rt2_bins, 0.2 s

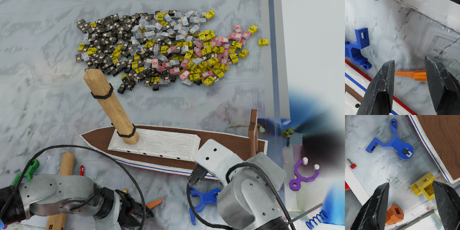R 241 -139 99, 24 31 -92, 81 -59 1, 45. L 199 41 33, 7 -42 -91, -30 86 -42, 30. Camera 0 -198 717, 53 25 -81, 14 -97 -21

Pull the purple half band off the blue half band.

0 131 134 117 124 134 135 114 129 125 130 121 129 136 159
